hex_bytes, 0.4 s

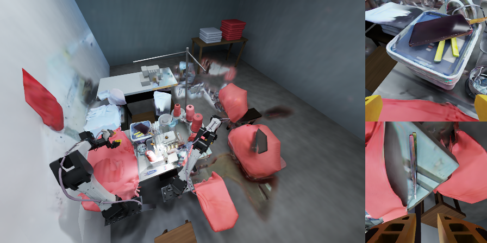R 226 854 426, -10 96 -26, 87 -4 -49, 19. L -517 757 420, 54 50 68, 74 10 -67, 84. Camera 976, 0 80 60, 100 0 0

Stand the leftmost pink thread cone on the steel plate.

done
